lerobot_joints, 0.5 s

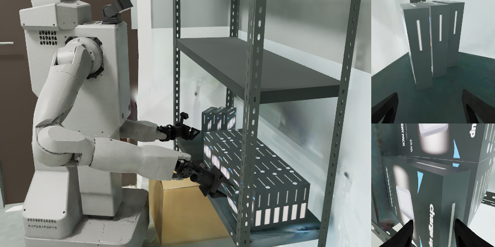R joints -9 -67 33 100 26 0 18, 603 -359 148, 74 35 -58, 54 20 82, 44. L joints -27 -3 3 -110 3 1 -44, 407 380 93, 65 74 -15, 75 -66 -4, 71. Camera 599 -1686 889, -11 93 -34, 99 11 0
{"right_j1.pos": -8.7, "right_j2.pos": -67.1, "right_j3.pos": 33.1, "right_j4.pos": 100.1, "right_j5.pos": 25.9, "right_j6.pos": 0.5, "right_j7.pos": 17.6, "right_grip.pos": 49, "left_j1.pos": -27.0, "left_j2.pos": -3.4, "left_j3.pos": 2.8, "left_j4.pos": -110.2, "left_j5.pos": 3.0, "left_j6.pos": 0.6, "left_j7.pos": -44.1, "left_grip.pos": 79}

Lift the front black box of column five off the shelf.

{"right_j1.pos": -5.4, "right_j2.pos": -70.8, "right_j3.pos": 32.0, "right_j4.pos": 103.0, "right_j5.pos": 23.6, "right_j6.pos": -0.4, "right_j7.pos": 16.2, "right_grip.pos": 58, "left_j1.pos": -39.1, "left_j2.pos": 3.5, "left_j3.pos": -3.9, "left_j4.pos": -116.6, "left_j5.pos": -1.3, "left_j6.pos": -4.5, "left_j7.pos": -35.5, "left_grip.pos": 80}
